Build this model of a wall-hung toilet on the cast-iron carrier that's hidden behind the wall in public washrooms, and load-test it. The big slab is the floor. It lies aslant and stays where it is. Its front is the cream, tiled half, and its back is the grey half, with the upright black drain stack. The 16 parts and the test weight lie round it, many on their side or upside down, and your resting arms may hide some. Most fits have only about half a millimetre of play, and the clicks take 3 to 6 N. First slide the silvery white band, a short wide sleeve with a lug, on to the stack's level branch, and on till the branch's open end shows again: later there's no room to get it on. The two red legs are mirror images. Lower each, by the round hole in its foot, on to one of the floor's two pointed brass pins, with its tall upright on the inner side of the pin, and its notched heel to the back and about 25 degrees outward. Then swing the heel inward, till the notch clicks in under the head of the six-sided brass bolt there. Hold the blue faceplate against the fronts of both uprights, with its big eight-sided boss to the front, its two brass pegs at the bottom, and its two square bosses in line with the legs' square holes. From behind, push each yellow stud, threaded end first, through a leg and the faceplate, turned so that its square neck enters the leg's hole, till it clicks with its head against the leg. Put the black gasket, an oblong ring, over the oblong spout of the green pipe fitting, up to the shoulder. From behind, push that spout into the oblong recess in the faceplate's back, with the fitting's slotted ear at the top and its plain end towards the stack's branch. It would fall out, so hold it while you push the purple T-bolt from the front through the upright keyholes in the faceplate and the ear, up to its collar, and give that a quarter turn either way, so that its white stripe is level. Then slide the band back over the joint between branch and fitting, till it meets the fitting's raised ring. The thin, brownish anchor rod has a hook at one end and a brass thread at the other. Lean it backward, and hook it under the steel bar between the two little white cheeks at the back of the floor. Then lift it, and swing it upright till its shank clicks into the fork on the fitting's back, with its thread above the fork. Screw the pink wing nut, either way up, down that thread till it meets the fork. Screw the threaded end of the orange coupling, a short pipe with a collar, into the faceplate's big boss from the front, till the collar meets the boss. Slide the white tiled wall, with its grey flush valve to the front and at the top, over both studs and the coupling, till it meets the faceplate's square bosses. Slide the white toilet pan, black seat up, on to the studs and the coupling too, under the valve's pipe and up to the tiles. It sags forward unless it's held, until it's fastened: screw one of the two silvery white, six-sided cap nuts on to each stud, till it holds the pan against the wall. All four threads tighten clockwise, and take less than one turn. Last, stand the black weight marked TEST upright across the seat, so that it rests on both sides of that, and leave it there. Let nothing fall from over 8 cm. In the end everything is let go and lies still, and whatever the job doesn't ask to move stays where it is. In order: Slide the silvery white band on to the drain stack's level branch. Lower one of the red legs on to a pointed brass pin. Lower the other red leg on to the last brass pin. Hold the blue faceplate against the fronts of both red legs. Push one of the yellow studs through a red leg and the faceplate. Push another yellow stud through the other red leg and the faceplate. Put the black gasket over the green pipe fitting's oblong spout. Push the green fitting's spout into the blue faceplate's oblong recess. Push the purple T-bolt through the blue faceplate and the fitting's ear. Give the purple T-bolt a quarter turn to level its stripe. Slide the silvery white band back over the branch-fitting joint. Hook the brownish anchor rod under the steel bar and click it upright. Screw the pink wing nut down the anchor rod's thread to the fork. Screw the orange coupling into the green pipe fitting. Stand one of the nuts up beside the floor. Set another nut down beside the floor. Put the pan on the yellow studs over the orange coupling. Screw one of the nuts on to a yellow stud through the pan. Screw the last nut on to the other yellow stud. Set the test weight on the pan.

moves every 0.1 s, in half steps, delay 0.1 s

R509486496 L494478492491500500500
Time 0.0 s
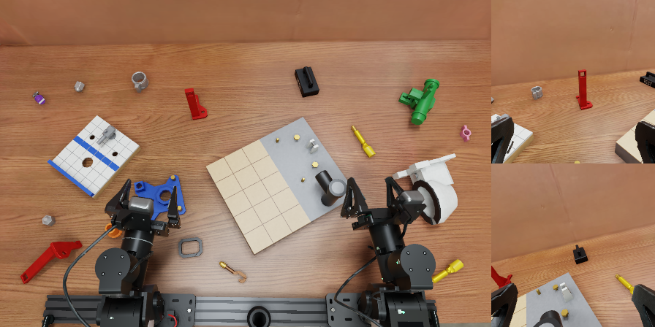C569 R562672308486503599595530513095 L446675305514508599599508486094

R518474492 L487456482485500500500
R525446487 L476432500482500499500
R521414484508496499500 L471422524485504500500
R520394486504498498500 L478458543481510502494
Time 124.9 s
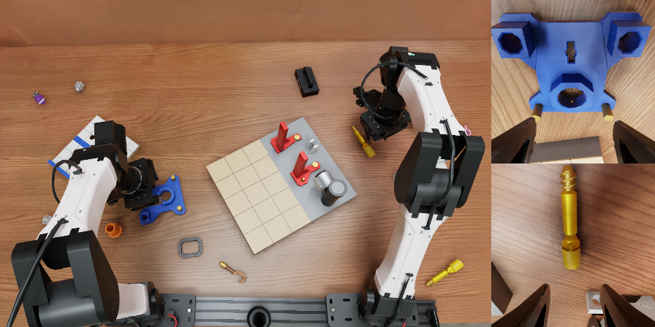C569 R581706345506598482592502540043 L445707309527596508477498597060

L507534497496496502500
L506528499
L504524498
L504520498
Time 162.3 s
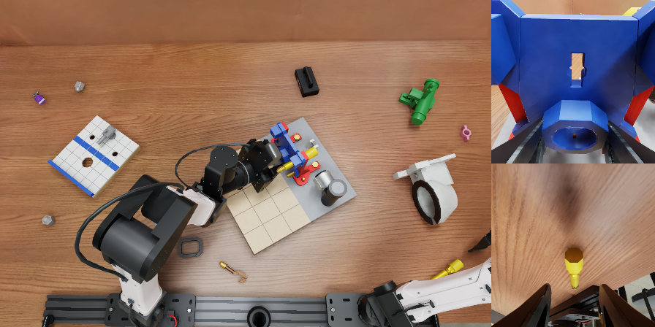C569 R630709269461590480548502412041 L519699331584528546547501412044

R489530494 L499504498
R494524496502498495500 L499506498
R496520495502498495500 L499506498
R498516496503498497500 L499506498
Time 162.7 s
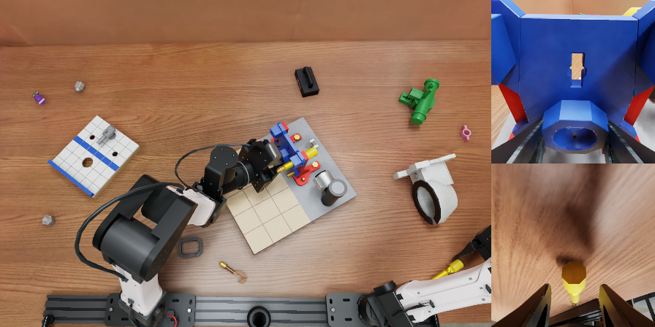C569 R626717267460589480548501412041 L519699331584528546547501412044

R502510499504498494500 L499506498
R503510501504498494500 L497506499
R503510501503498497500 L497506499
R503510501503498497500 L499506498
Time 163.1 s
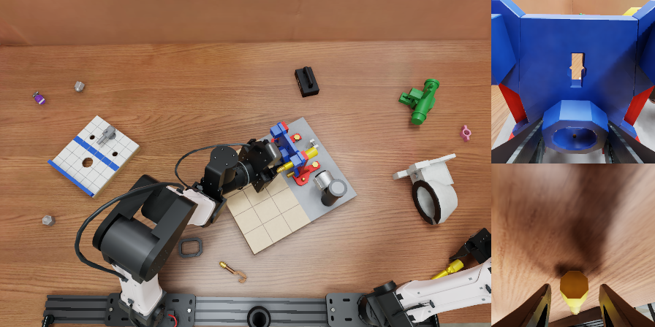C569 R624720266460589480548501412041 L519699331584528546547501412044

R503512501504498494500 L499506498
R503510501503498497492 L499504498
R505502502503498497492 L499506498
R508500503503496497495 L499506498
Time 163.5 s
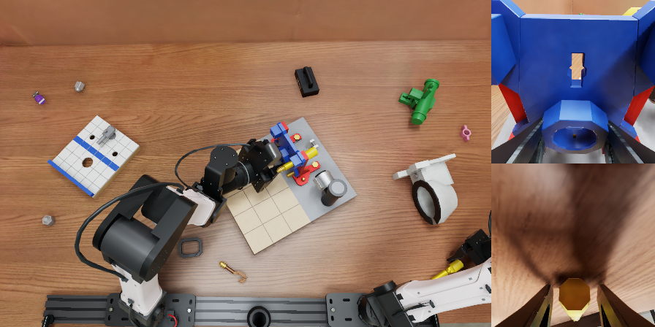C569 R623721266460589480548501412036 L519699331584528546547501412044

R508500503 L499506498
R508500503 L499504498
R508500503 L497506499
R508500503503498497485 L497506499
R505498502503498497485 L499506498
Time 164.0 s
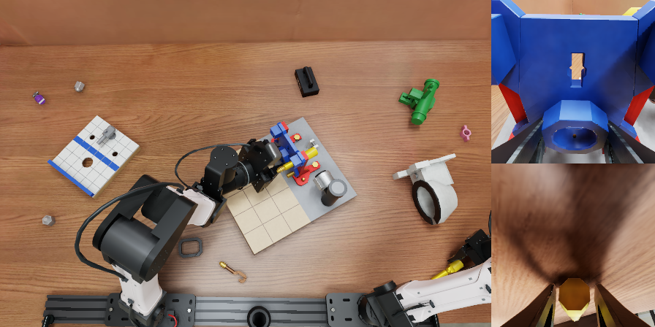C569 R623721266460589480548501412030 L519699331584528546547501412044

R503498503501498497492 L499506498
R503498503 L499506498
R503498501 L499506498
R503498501 L499506498
R503498501502500499480 L499506498
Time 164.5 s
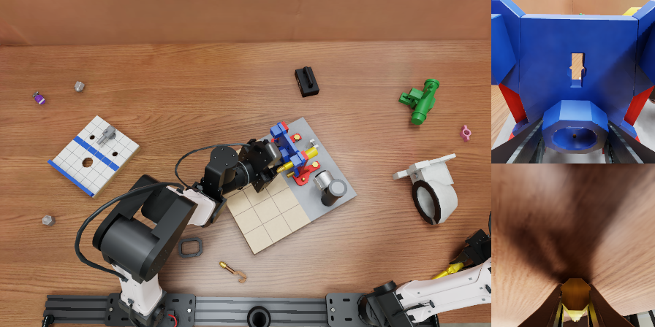C569 R624721266460590479549502413020 L519699331584528546547501412044

R503498501502500499480 L497504499
R503498501502500499481 L497506499
L499506498
L499506498
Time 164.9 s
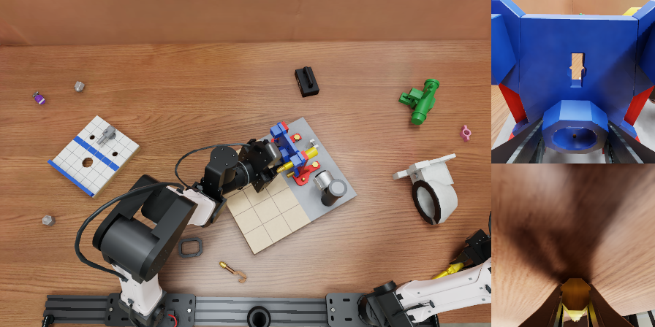C569 R624721266460590479549502413020 L519699331584528546547501412044

L499506498
L499506498
L499506498
L499504498
L499506498
L497506499
L497504499
L499506498
L499504498
L499506498
L499504498
L499506498
L499504498
R499474503503502497490 L499506498
R500450504505502496490 L499504498
R487420525515504489490 L497506499
R476404548523506487490 L497504499
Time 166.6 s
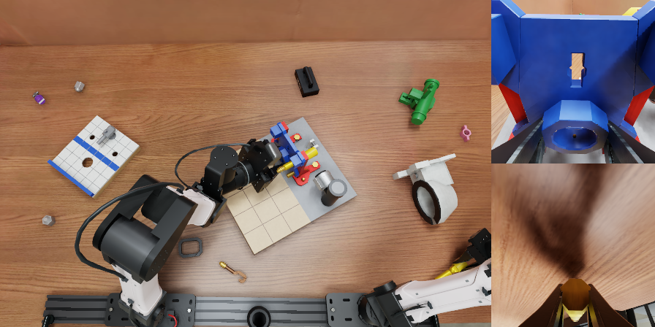C569 R624717266464591481549502413020 L519699331584528546547501412044

R458404578529508487490 L499506498
R442414599530510493490 L499504498
R437438599527512501490 L499506498
R441452588522514505490 L499506498
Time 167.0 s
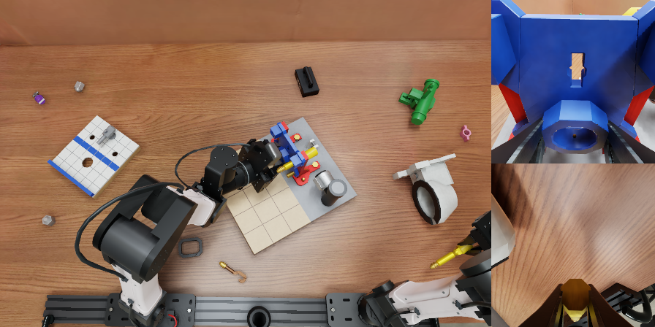C569 R619701277473596495551509414020 L519699331584528546547501412044

R447460581519514507490 L499504498
R462470561514512507490 L499506498
R463468563513510505490 L497504499
R459466569513510505490 L497504499
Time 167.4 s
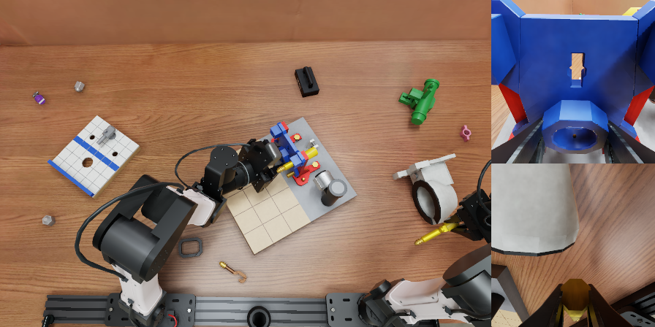C569 R611696288472596504549518414020 L519699331584528546547501412044

R451462581516508506490 L499506498
R465468564514510507490 L499506498
R463472565512510508490 L499506498
R460472571514510507490 L499506498
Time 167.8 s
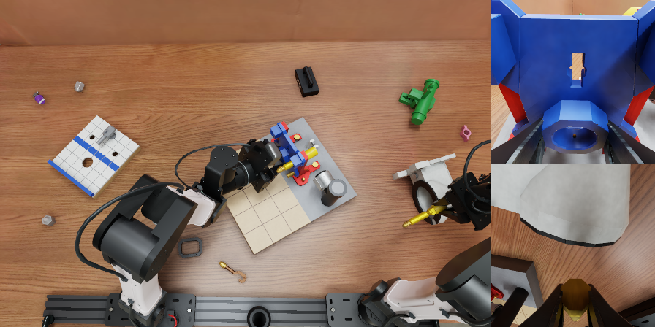C569 R604693297471595509548523415020 L519699331584528546547501412044

R450468584517508508490 L499504498
R464472562512508508490 L497506499
R463472563513508509490 L497504499
R459474569513508509490 L499504498
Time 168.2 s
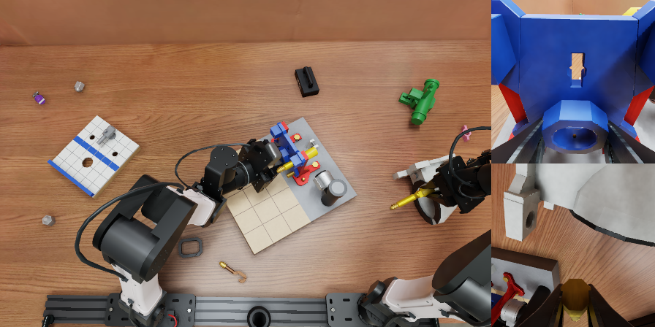C569 R598690306469594515547529417020 L519699331584528546547501412044

R448472583516506510490 L499504498
R442474585515506513490 L499504498
R441476584512506517490 L499504498
R439480583510506517490 L499506498
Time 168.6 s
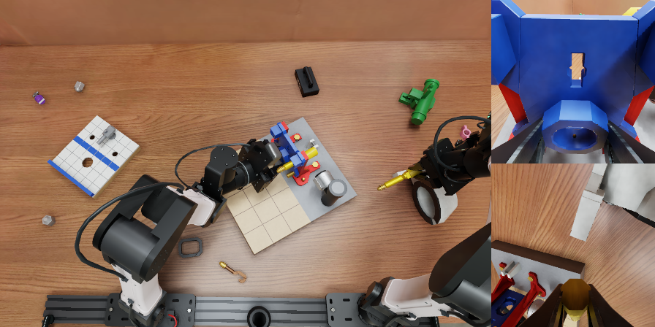C569 R591687317468592523548537420020 L519699331584528546547501412044

R456490562505506515490 L497504499
R452494559504504518490 L497504499
R449494567506504517490 L499504498
R437492579508502518490 L499504498
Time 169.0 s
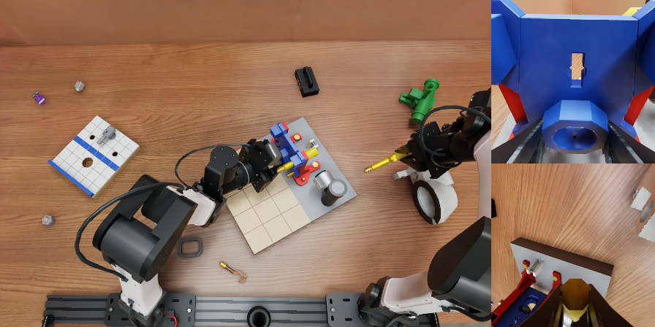C569 R584685327464589528546543423020 L519699331584528546547501412044

R449494558504502518490 L497504499
R449496556503502521490 L497504499
R443498563503500521490 L499504498
R430496573505498522490 L499504498
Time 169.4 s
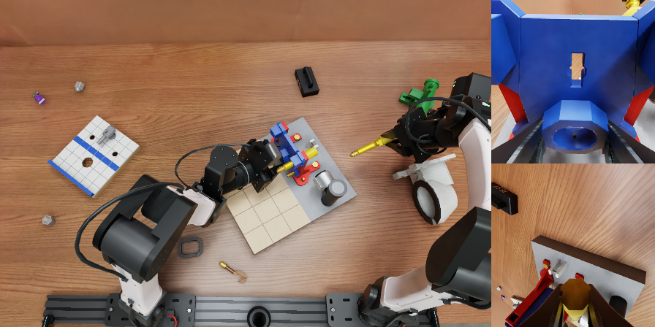C569 R577684336459585533545550426020 L519699331584528546547501412044

R443498554503500521490 L499504498
R442498551502500523490 L499504498
R435500556503498525490 L499504498
R420500565505494526490 L499504498
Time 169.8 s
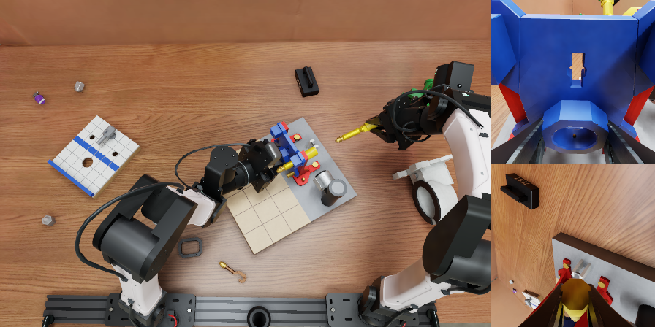C569 R569684345453580536543557430020 L519699331584528546547501412044

R435502545500494524490 L499504498
R432502535499492527490 L497504499
R432500533501492526490 L497504499
R427502533502490528490
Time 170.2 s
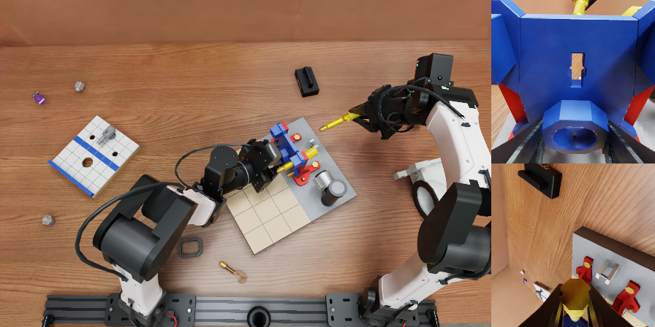C569 R559684352445574537540563434020 L519699331584528546547501412044

R431502527499490527490
R447504519496494521490
R454504510496494520490
R458504504496492520490
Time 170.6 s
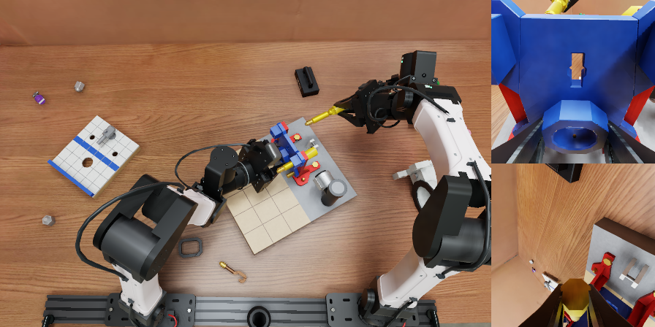C569 R551684355437568537538569438020 L519700331584528546547501412044

R460508498493492519490
R461512496492492517490
R463516495491494515490
R464520492490494516490
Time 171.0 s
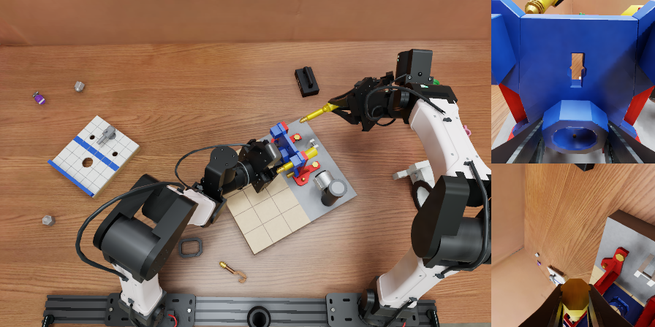C569 R548682356433564537536572441020 L519700331584528546547501412044

R465524490488494517490
R468526488487494515490
R475526489488494512490
R480526489487496510490
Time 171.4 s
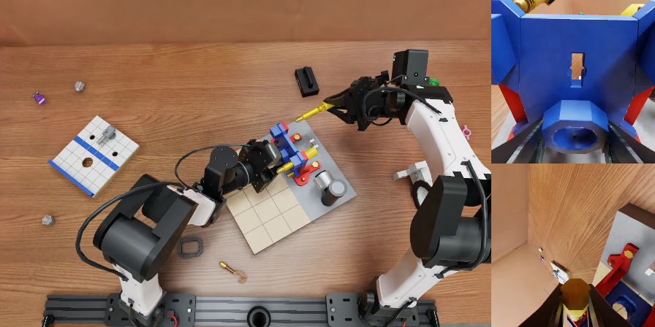C569 R545681356430561536535574443020 L519700331584528546547501412044

R482528490487496510490
R483528492486498508490
R483528492486498508490
R486524493490498507490
